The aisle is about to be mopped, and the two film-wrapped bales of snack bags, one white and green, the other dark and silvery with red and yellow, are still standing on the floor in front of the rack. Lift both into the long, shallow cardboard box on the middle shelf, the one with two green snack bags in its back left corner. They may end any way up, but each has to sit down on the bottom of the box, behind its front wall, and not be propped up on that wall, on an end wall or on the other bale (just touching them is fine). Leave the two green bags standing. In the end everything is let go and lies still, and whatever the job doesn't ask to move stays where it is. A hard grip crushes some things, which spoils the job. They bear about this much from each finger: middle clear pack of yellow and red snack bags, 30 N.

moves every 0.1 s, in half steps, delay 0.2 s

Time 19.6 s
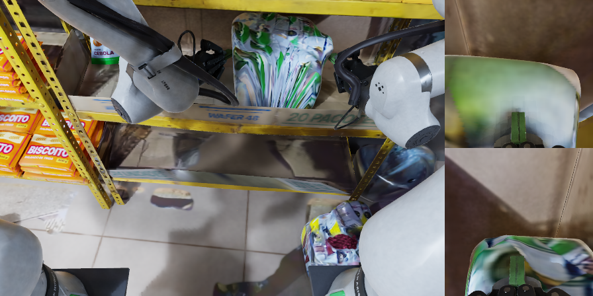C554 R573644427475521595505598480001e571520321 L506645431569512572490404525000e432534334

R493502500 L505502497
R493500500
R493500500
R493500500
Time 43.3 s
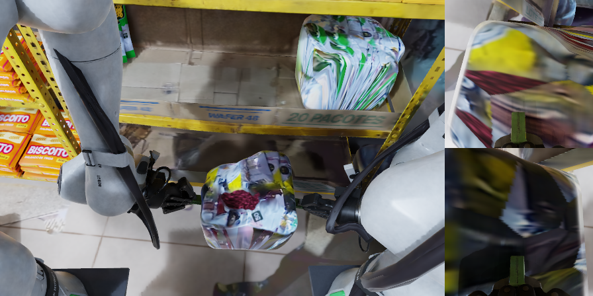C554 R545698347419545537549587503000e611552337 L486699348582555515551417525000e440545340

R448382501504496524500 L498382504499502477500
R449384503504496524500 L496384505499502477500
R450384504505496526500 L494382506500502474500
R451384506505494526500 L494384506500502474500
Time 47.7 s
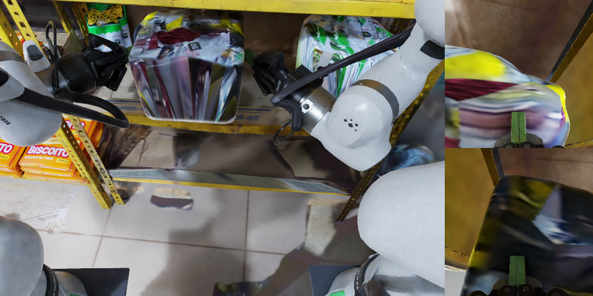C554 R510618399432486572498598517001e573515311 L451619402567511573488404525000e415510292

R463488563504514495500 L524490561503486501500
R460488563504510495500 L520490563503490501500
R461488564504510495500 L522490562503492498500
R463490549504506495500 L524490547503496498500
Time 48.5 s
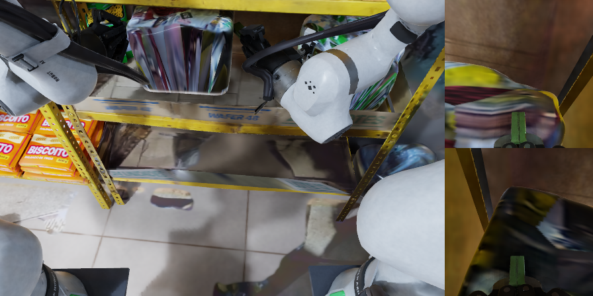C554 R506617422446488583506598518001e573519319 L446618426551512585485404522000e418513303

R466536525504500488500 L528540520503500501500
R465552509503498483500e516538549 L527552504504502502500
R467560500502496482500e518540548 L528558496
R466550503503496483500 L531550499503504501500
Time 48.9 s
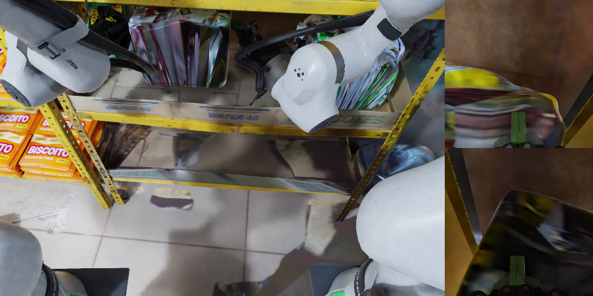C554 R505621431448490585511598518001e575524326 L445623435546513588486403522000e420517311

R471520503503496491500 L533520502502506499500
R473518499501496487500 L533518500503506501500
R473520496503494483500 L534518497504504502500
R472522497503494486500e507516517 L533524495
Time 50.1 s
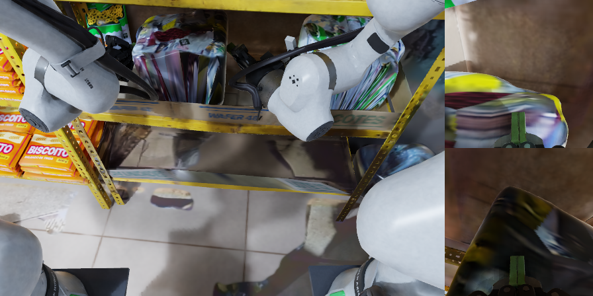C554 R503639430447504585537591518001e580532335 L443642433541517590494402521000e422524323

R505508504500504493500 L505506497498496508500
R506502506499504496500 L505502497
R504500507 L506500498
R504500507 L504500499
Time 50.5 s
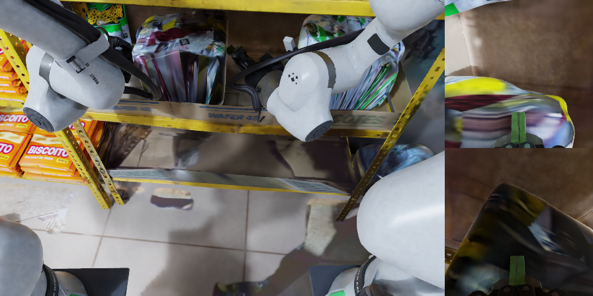C554 R504641430448507585541590517001e581532335 L443643433537520591499403522000e422523322

R504500507 L504500499
R504500507 L504500499
R505500504 L504500499
R504500502 L504500499
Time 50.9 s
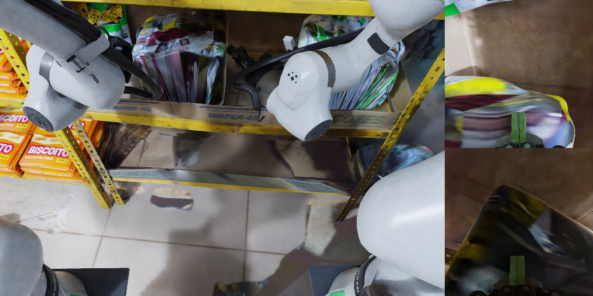C554 R504641430449508585541589517001e581532335 L443643433537521591499403523000e422523322

L504500499
hold
hold
hold
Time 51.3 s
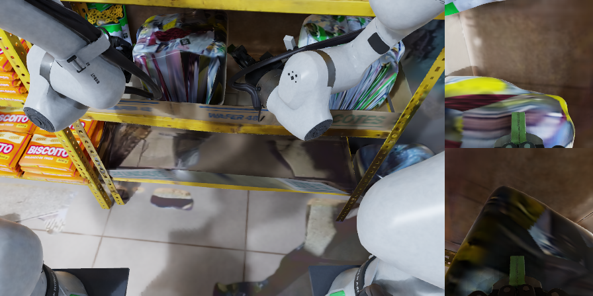C554 R504641431449508586542589517001e581532335 L443642433537520591499402522000e422523322

hold
R504498499506502494500 L497500499498498501500
R508494497513502487500 L492500498494496502500
R512488492519504478500 L487496494489494505500
R514486486521504474500 L480490492486492507500
R516484470521500474500e506486484 L476488478484490508500
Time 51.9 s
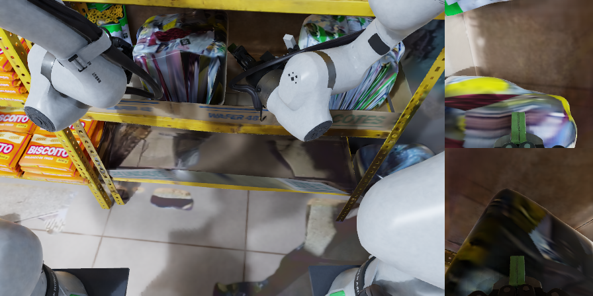C554 R505640431451506587549585522001e580532334 L443643432536523590500403525000e422522321

R515486457521494474500e510482479 L476490463483492507500
R514490441516490477500 L481492443483496504500
R508490432511490483500 L482492433487498502500
R500492442508492490500 L486494442489500502500
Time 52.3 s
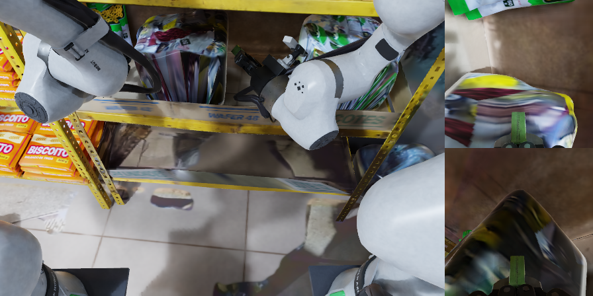C554 R508638424450503587564569534001e580528331 L441642426531536588504407536000e422518313

R500496442507490493500 L482498444490500499500
R499504436504488492500 L479502442487500499500
R502504431504488492500 L477502433490500499500
R499502429503490493500 L479500432490500499500
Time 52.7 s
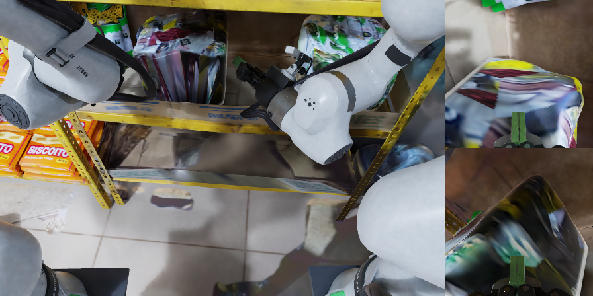C554 R508637414445503584567562541001e578524326 L439642415531542585505410543000e420514305

R494506430501488494500 L484504432487502499500
R495506431501488494500 L484506436487502499500
R495504434501488497540 L484504436490502499540
R494506432499488498540 L487508434488502501540
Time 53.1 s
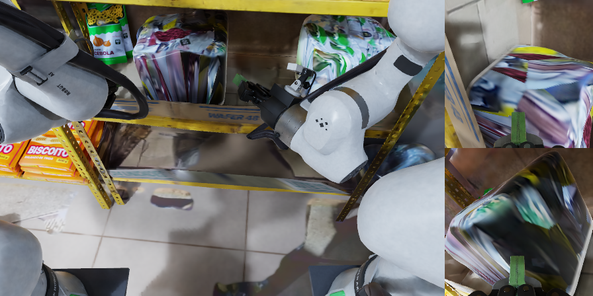C554 R508639400439506579567558547001e576521321 L437644401533550580506414551000e418511296

R490506435499488498540e486490483 L488508438490502499540
R495500460500492500540 L488500464494500499540
R492498469501492502540 L488500472496500501540
R492500469501492502540 L488502472494500502540
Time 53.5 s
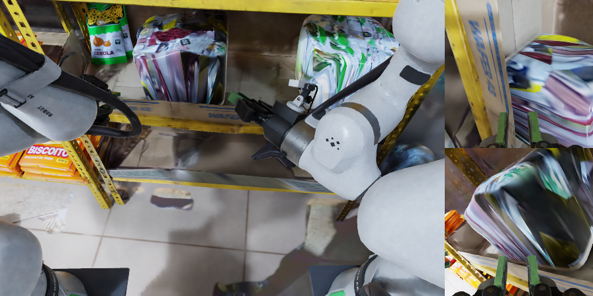C554 R506640385432508573564556552028e575519318 L436646387535556575507419558027e416509286

R493502464500492500540 L489500469494500502540
R495500470500494500538 L492498474496500501539
R493496478500494500529 L492500481496500501529
R492496481499496503519 L493500486497500499520
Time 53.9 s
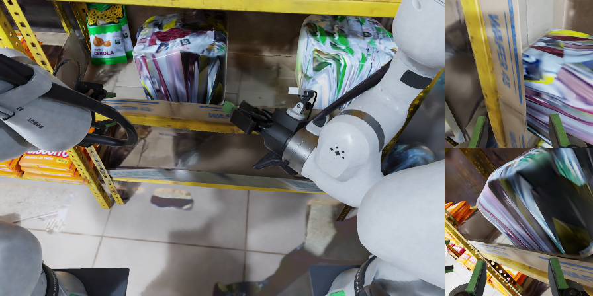C554 R505641380429508570561556555061e574518317 L435647381535559573509421560060e416509282

R493498483499496503509 L491498487497500499510
R495500482 L491498487
R496500483500496500500 L491498487
R496498483e489498495 L491498487498500501500
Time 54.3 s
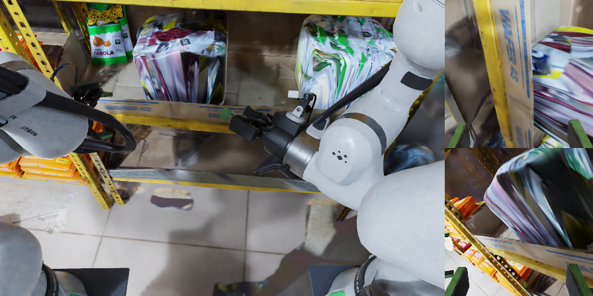C554 R504641377427509568560557557090e573518316 L435647378536561571509422562090e415509279

R495496489 L493498493
R497498495 L493496500
L494498502
L492498503
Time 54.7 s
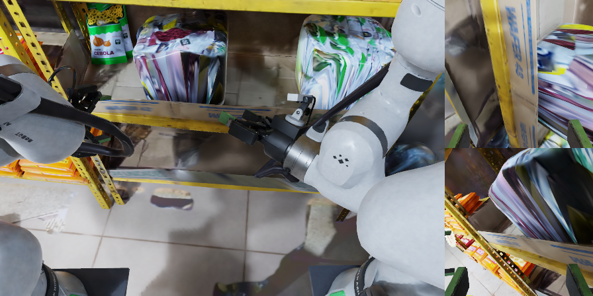C554 R503641374426509567559556558090e572517315 L435647375536562570511423563090e414509277

L492498503
L494498502
L496498501
hold
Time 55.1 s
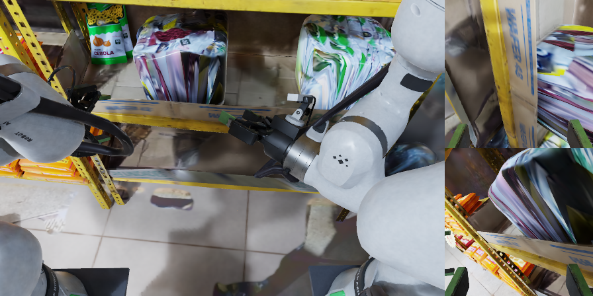C554 R503641374426509567559557558090e571517315 L435647375536562570510423563090e414509277

hold
hold
hold
hold
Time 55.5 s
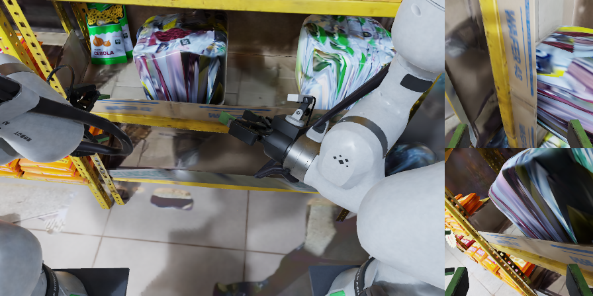C554 R503641374426509567559557558090e572517315 L434647375536562570510423563090e414509277

hold
hold
hold
hold
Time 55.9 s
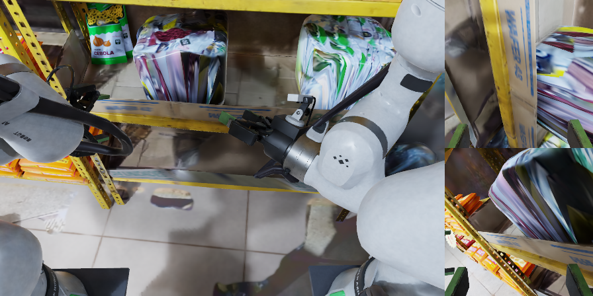C554 R503641374426509567559557558090e572517315 L434647375536562570510423563090e414509276

hold
hold
hold
hold
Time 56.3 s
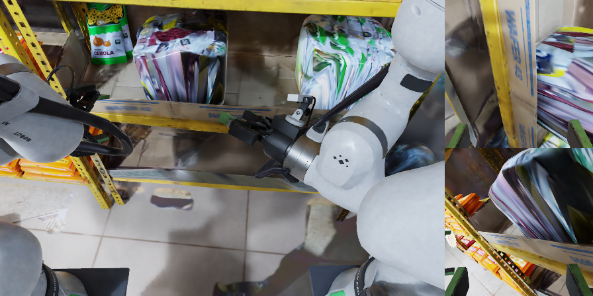C554 R503641374426508567559557558090e572517315 L434647375536562570510423563090e414509276

hold
hold
hold
hold
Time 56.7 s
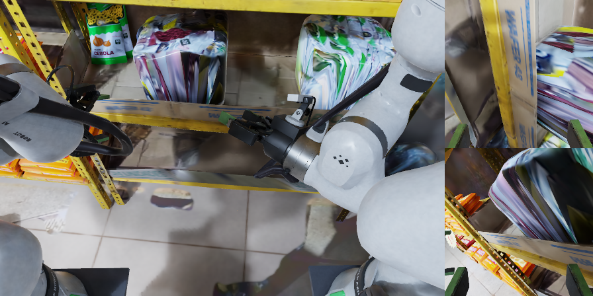C554 R503641374426508567559557558090e572517315 L434647375536562570510423563090e414509276

done
